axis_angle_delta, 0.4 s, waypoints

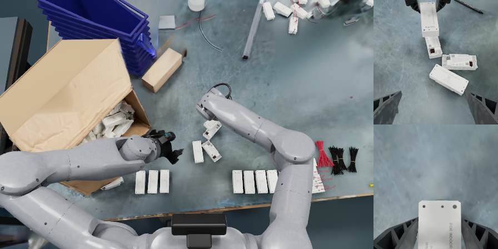R 515 -120 105, 21 -23 -95, -73 -68 1, 37. L 361 60 198, 38 -50 -78, -79 -61 1, 61. Camera 50 34 1220, 36 -1 -93, 0 -100 1

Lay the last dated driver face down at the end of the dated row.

right position: 0.1 -0.2 0.2; rotation: -0.06 -0.98 -0.20 0.2; gripper: 2.2
left position: 0.5 1.3 0.3; rotation: -0.18 -0.47 -0.87 2.0; gripper: 6.2
